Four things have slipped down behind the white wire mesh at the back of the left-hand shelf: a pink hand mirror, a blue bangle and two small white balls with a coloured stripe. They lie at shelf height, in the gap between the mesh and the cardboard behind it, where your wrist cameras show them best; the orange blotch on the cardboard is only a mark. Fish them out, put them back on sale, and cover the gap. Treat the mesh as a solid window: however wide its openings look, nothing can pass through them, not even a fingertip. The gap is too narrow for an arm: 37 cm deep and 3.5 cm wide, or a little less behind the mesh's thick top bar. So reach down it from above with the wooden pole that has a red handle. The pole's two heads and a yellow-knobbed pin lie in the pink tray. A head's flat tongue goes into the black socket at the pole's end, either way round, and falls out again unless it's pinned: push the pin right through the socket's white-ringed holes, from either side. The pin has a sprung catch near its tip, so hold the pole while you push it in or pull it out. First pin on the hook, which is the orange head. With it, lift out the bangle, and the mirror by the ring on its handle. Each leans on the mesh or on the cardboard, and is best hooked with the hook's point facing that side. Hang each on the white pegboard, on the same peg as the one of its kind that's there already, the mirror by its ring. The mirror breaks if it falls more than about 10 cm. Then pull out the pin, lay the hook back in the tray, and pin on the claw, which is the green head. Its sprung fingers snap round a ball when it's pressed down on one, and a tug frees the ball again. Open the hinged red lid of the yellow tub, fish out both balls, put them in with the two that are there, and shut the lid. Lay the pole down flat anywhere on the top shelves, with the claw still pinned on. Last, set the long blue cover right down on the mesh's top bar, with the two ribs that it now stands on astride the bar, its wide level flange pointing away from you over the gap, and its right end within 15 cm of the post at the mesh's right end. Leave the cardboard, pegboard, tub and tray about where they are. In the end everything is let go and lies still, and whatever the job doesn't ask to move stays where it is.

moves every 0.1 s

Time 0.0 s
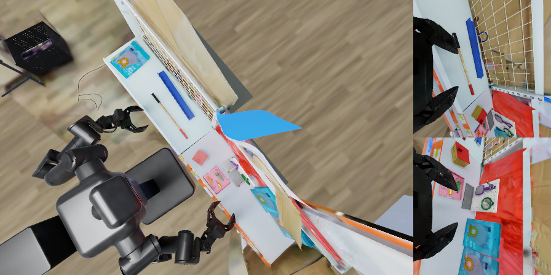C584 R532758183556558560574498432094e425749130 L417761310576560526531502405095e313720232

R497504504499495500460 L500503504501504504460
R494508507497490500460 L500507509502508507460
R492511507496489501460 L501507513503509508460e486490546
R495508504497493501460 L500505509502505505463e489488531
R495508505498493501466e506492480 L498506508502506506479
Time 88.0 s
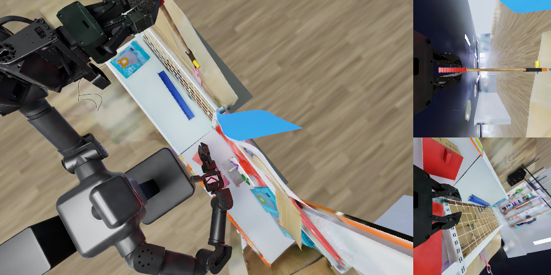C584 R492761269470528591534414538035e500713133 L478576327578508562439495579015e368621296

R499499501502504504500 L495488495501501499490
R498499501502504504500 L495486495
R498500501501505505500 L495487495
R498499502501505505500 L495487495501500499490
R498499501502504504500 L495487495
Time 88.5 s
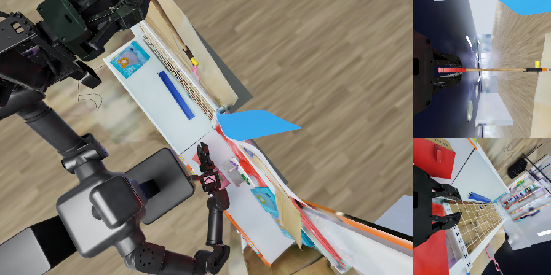C584 R492760270476523594543416532035e498714131 L475569324579505561439494579015e368619293

R498499501502504504500 L493492493500500499490
R499500501501504504500 L491495490
R498500501501504504500 L491497489500500499490
R499499501502504504500 L490498489
R498499501502504505500 L490499489
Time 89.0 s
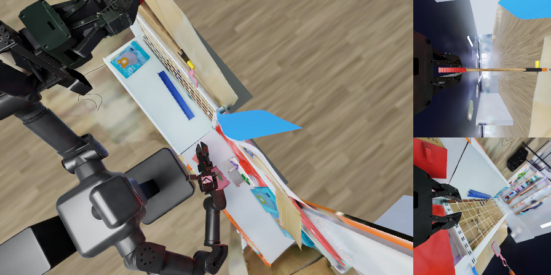C584 R492760271481519596551418526035e497716130 L471567319579505561439495579015e365618292

R498500501501504505500 L490498489500500499490
R498500501501503503500 L493499492
R498499501501504503500 L494501491499500499490
R499499502502505504500 L494504489
R497499502502504505500 L493505488
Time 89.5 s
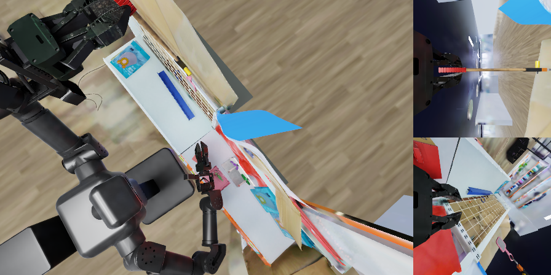C584 R491760272487515598558421520035e495718129 L467568314579504561439497579015e363619292

R498500502502505506500 L493505488499499500490
R497498502502505505500e493509497 L493505488
R496500501501503504500 L496504491
R497499502501503504500 L499507495
R498499502502504504500 L502511495499499500490
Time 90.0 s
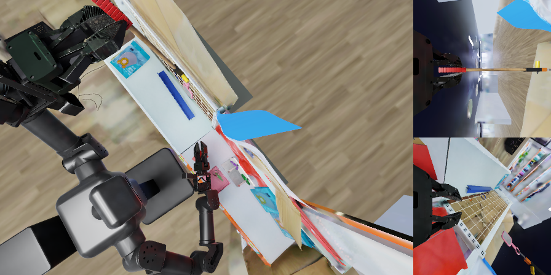C584 R491759272493513599565425514035e493720128 L465570310579504562438497579015e360619292

R497498503502504505500 L503514493
R497500502502505505500 L504515493499500502490
R497498502502505505500 L504515494498499502490e496500499
R496499502501503505500 L503512496
R497498502502503504500 L503512497
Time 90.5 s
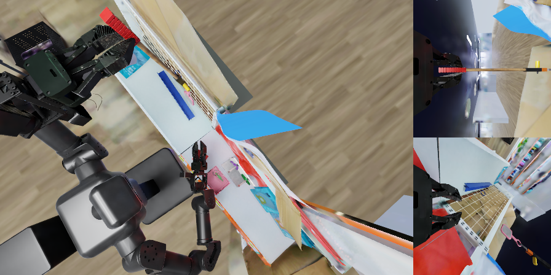C584 R490759273500509600571430506035e491723128 L466576306578507562438498578015e359620293

R498499502502504503500 L504514497499499501490
R497500502501504504500 L505516497
R497499502501504505500 L507516497499499502490
R498498502502504504500 L507517498
R497498502502504504500 L507517498499499502490
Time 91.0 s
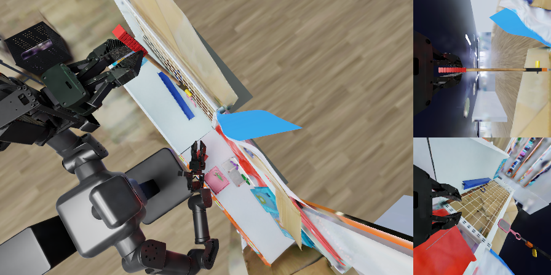C584 R490758274508506599576435498035e489725128 L468582303577508563437499577015e359621294

R498499502501503504500 L506516498
R497499502502503504500 L505515498498499501490
R499499502502504504500 L505516498
R497500502501504504500 L506517498499499502490
R498498502501504504500 L507517498
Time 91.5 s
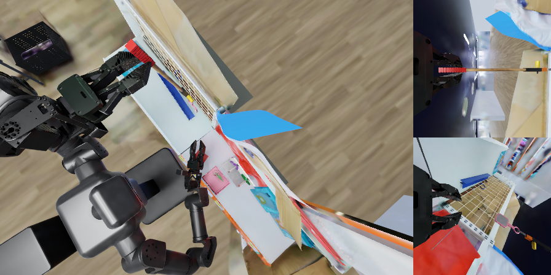C584 R490758274514505599580440491035e487728129 L471589301576510564436499577015e359622295

R497498502502503504500 L507516498499498502490
R497498502502504504500 L506517498
R498499502502504504500 L506516497
R497499502502503504500 L506516498498499502490
R498499502501503504500 L506516499
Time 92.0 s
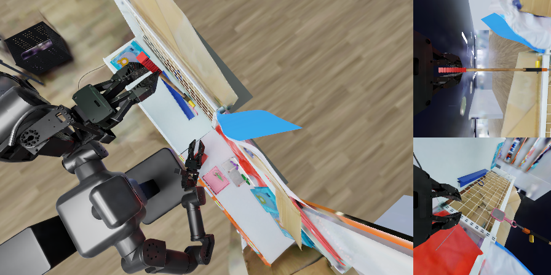C584 R489758275521503598583446484035e485730130 L473595298575512565434499575015e360622296

R498500502501504504500 L506516497
R498498502502504504500 L506517497499499502490
R497499502502504504500 L506517498
R498499502502504504500 L506517498499499502490
R497499502501503504500 L505516498
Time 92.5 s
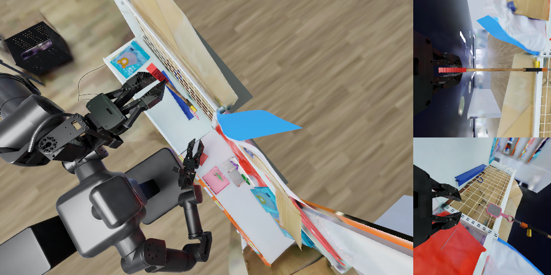C584 R489757276527502596584452477035e483733131 L475601296574514566434499575015e361622296

R498499502501503504500 L505516498499499501490
R498498502502504504500e490509502 L506517498499498502490
R498499502502504504500e489510502 L506517498
R497499502502504505500 L506517497499499502490
R498499502501504504500 L506517497
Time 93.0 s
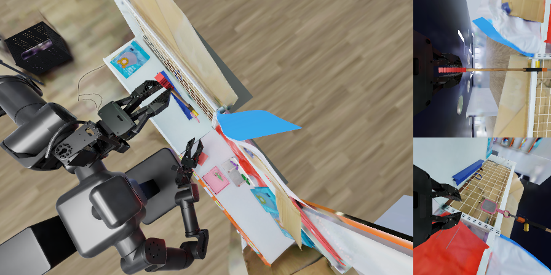C584 R488757276533502594586457471035e479736132 L477607294573516567432499574015e363622296

R498499502501504504500 L506517497499499502490
R498498502502503504500 L505516498
R498499502502503504500 L505516498498499502490
R499499502502504504500 L506517498
R498500502501504504500 L506517497
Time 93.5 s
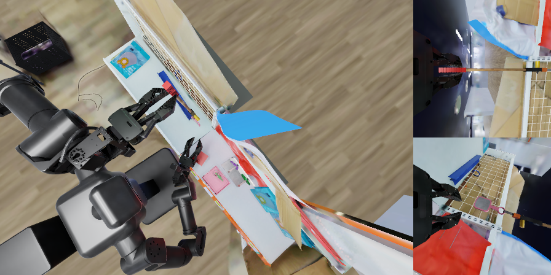C584 R488756277540502592586464463035e476739134 L480614292572518567432500573015e365621296

R498500502501504504500 L505517497499498502490
R498499502502504504500 L505517498
R498499502502504504500 L506517497
R498500501501503504500 L505517498499499502490e503496495
R498499501501503504500 L505517498e503495494
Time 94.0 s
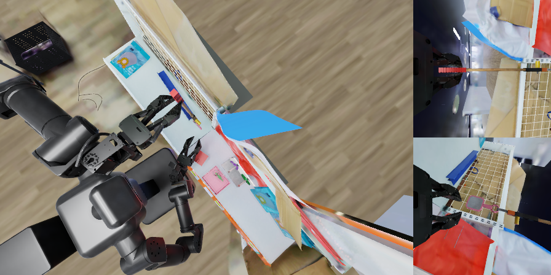C584 R487756278545502589585470458035e473742136 L482621290570521568431500572015e368620295

R499498502502504504500 L504515498
R498499502502504505500 L505515497499499501490
R498500502501504505500 L505516497
R498500502501504504500 L505517497499498502490
R498498502502504504500 L505517498499498502490
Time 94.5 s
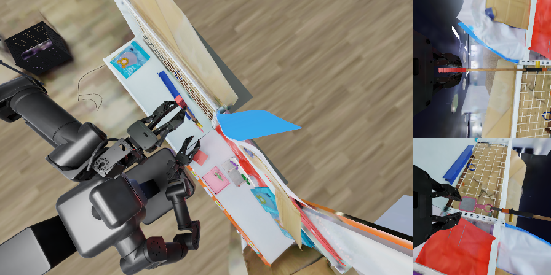C584 R487756279551503586584477451035e470744139 L484627288569522569429500571015e370619294

R499500502502504504500 L505517498
R499500501501502502500 L503512500
R499500501501502502500 L503511500499499502490e501496494
R500500501501503503500 L503511499e501495492
R499500501501502503500 L502510499
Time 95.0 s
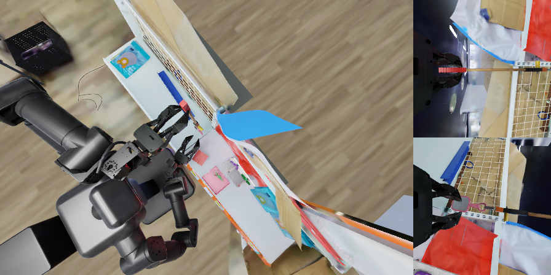C584 R486756279555504583582482446035e467746141 L486633286568524569429500570015e372617291

R499500501501502502500 L502510499
R499500501501503502500e490505503 L503510499
R499500501501502503500 L503510499499499502490
R499500501500502503500 L502510500
L502508500
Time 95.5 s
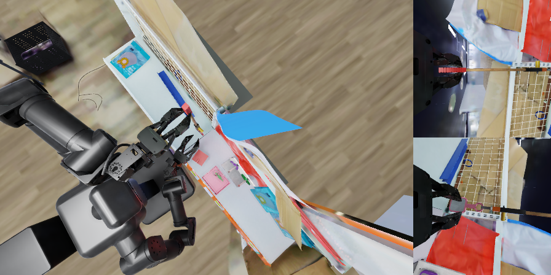C584 R486756279558505581581486443035e464748142 L488636285568525569428500570015e374616290

R499498501501501501500 L502508500
R500500500501502502500 L502508500e501496494
L502508501e501496494
R499500501501501502500 L501505501
L501506500499499501490
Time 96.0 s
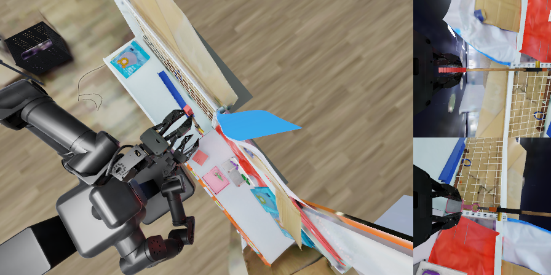C584 R486755280560505580580488441035e463748143 L488639284567525570428500570015e375615289

R500500501501502501500 L501506500
R500500500500502502500 L501507500
L501506500
R499498502502505504500 L501505501
R498498503504509508500 L500503501
